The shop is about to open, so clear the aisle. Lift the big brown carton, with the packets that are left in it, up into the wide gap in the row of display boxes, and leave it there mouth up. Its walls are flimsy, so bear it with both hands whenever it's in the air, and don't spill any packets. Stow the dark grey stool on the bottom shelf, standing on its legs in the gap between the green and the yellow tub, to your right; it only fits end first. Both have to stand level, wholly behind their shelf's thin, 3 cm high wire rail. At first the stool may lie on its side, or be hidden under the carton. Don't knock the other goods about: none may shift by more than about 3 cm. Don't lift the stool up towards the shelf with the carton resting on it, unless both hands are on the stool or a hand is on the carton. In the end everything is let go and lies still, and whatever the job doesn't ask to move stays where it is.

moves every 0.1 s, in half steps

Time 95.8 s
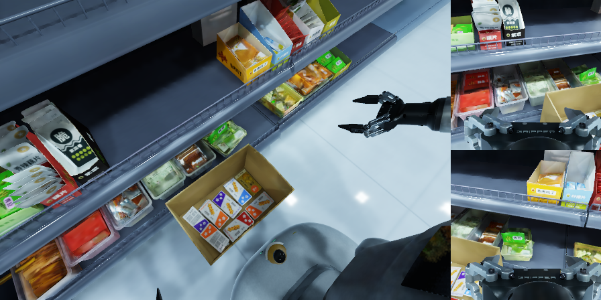C562 R578618339434559547557499582103e666580222 L455622233469560574591497541104e554581128

R487522497499496504489 L503518512504504498489
R472542493495492509489 L506538525508508496489
R466558491494490511472e519500531 L508554532509510495472e461496482
R462562493496490512477e523498539 L509558533511510493477e452496477
R466568488493490512486 L512564530511510493485
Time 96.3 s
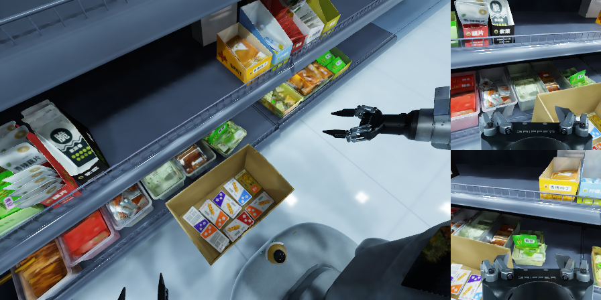C562 R570629338425553540550505586074e668581227 L457632240476554581594491534075e547582126

R465566490493490512476 L508562532511510493475
R463566491493490512479 L508560535511510493478
R463566491494488511486 L508560535512510494486e457524509
R480542497495494506500 L505540519507506495500e469510501
R480542497495494506478 L503542518505506494478
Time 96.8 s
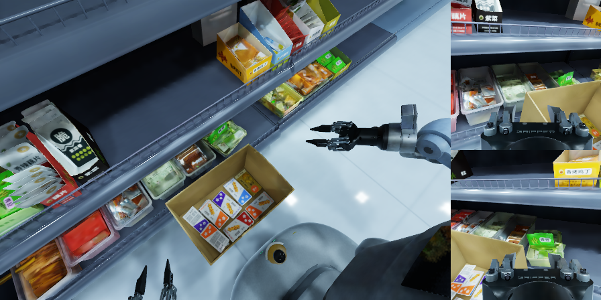C562 R562643336418547531542514590050e666587234 L459645247485547587595484525050e539587128

R465550493496490512478 L506548531511510496478
R462564490494490513486 L508560535512510494485
R478542495497494507500 L504540521505506497500
R480542497496494505479 L502538520505506497479
R473544496497492507479 L506540525508508496479
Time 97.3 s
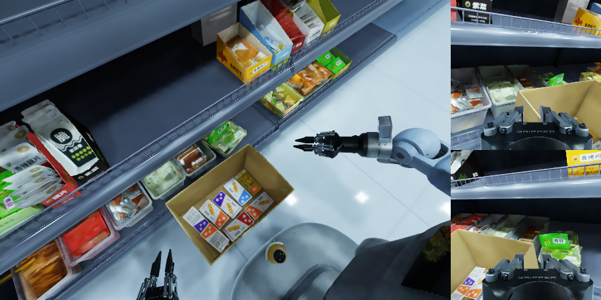C562 R554654334412540524534520592020e662594241 L460655254493540591596479517021e533594133

R474548494495492509486 L504544524507508495486
R481540495497494507500 L502534520505506497500
R487528497498496503500 L500522513504504498500
R488520498498496503488 L504518511504502498488
R487518497498496503488 L501516511504502498488
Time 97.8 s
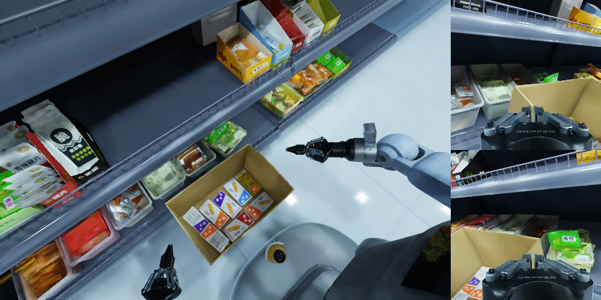C562 R549662333409536518528523593003e658598246 L461662258498536593596476511003e529598138

R491518498498498503495 L503516510504502498495
R491514498 L501512508504502498500
R491512498499498502500 L502512507
R493510497500496503500 L502510507501502498500
R494510498 L502508507
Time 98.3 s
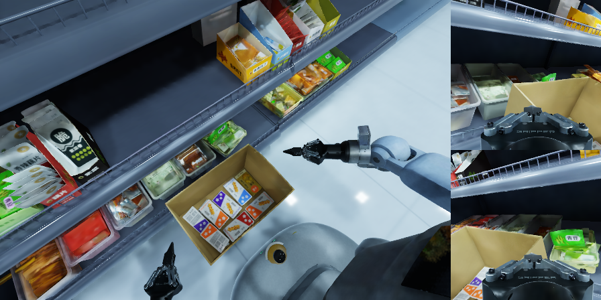C562 R548665332408534517526525593000e656600248 L462665260500534594596475509000e527600140

R494512498499498502500 L502508507503502500500
R494508498 L501508506
R497504500 L500506503
hold
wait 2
R492524494 L506524505
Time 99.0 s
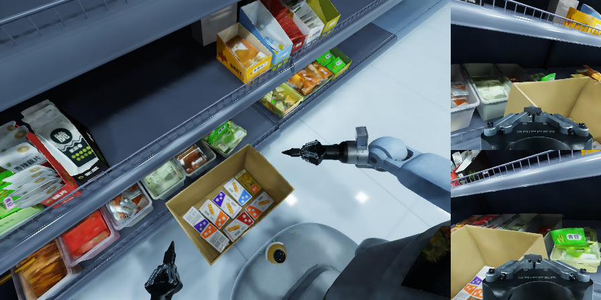C562 R547666332407534516525525594000e654601249 L462667261500533594596475508000e526601142

R489548488 L511546509
R487566484 L517564511
R487572487 L516570512
R489562488 L513564510
R484552485 L516552512
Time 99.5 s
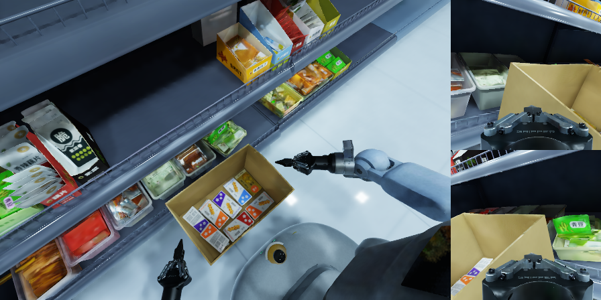C562 R543681329407534516525525594000e648606250 L465682264501533594597475508000e526606148

R479548481 L522546517
R476528478e495504509 L524528522e494506511
R479510481e508496506 L521508519e494500498
R481498482 L520498516
R481496482 L520496516
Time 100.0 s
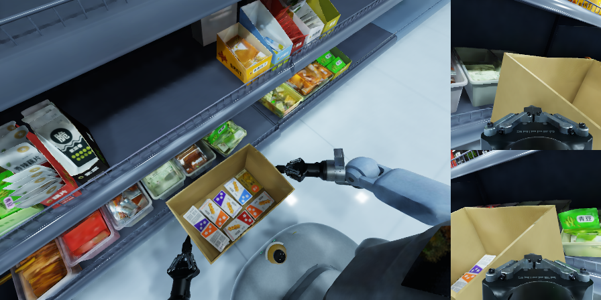C562 R538686325407534516525525593000e647606251 L470686268500534594596475509000e525607150

R479498481 L525496517
R474496472 L534496522
R474470469e519488495 L538470520502506497500e502490481
R475444464499494504500e533480493 L542444521504508495500e502480468
R476404463507490513500 L543406517512510504500
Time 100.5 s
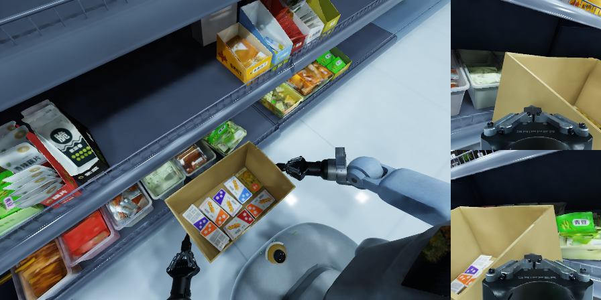C562 R538680326408534520529523593000e651604249 L469680269497534594596476512000e527604146

R480380464512488520500 L544382515520512511500
R481368467515486520500 L544370515522514510500
R481366469513486518500 L540366517522514510500
R480362474513486518500 L538364520520514511500
R482364475515486517500 L538366520520514511500
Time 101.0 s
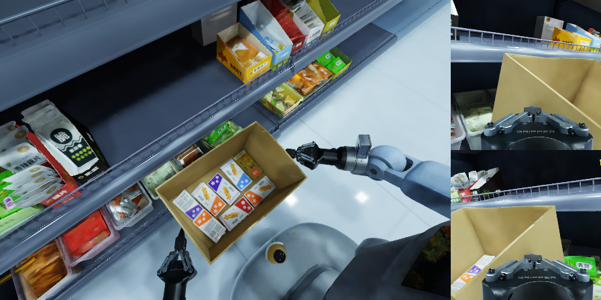C562 R539650327404520520523514596000e659597246 L470650270497520598599486506000e530598137

R483362476515486517500 L538366520520514511500
R483364476515486517500 L536366519518514509500
R483366476513486516500 L536366519517514511500
R486366476514488514500 L535366517517514511500
R486364476516488515500 L534366515517514511500
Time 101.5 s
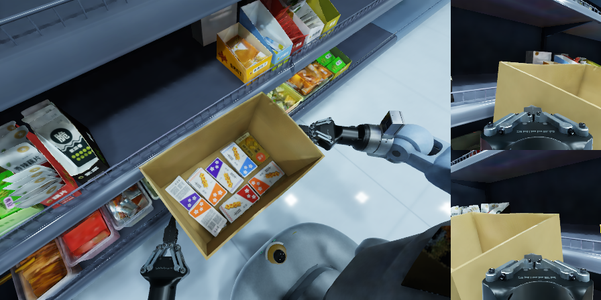C562 R539619329402507518519505598000e665592245 L470620272500507600600495501000e531594133

R485364478516486515500 L534366515517514514500
R486366479516486512500 L534366515517512514500
R489366478516486512500 L532368515517512511500
R490368477517488514500e501502508 L530370514516512512500
R489374478517488514500e497506510 L530372514514514514500
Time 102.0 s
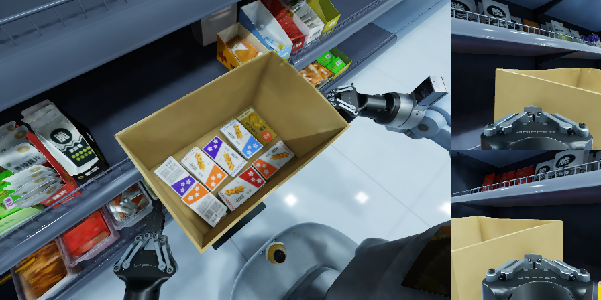C562 R539589331401495514515494599000e668590247 L470590274503495600600505497000e529592131

R489392478514488511500 L530392511514512511500
R490412477512490507500 L529412508511510512500e488510508
R490448474506492505500 L528450507505510507500
R488474473505492504500 L528472507503508502500
R490488474503492502500 L529488505502508501500
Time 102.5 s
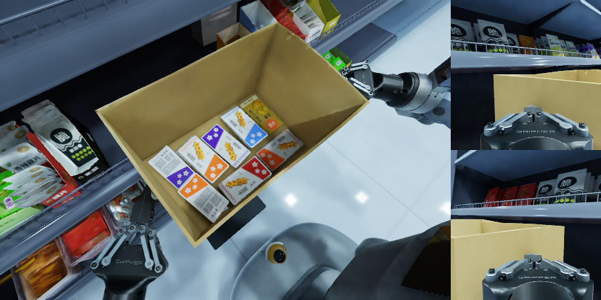C562 R539577331401490513514489598000e667590250 L470577275505490599599510496000e526593132

R490488474502492501500 L530486504503508502500
R488490473502492501500 L530486504503508502500
R488488473502492501500 L529488505503508500500
R488488473502492501500 L529488505503508500500
R488488473502492501500 L529488505502508501500
R488488473503492502500 L529490505502508501500
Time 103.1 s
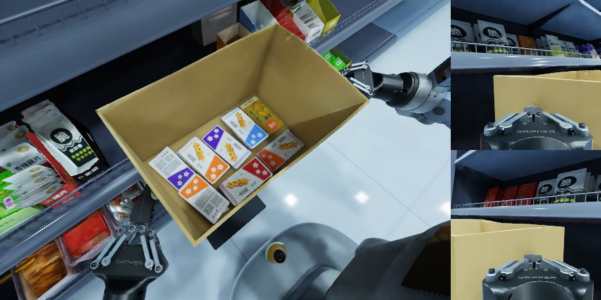C562 R539577331401490513514490599000e667591250 L470577275505490599599511496000e526593132

R488488473503492502500 L529488505502508501500
R490490474502492501500 L529488505502508501500
R490492474502492501500 L529488505502508501500
R488490473502492501500 L529488505502508501500
R488490473502492501500 L529488505502508501500
R488490473502492501500 L527488504502508501500
R472492490502494501500 L514488524504506501500
R455492508502496501500 L501490544504504501500
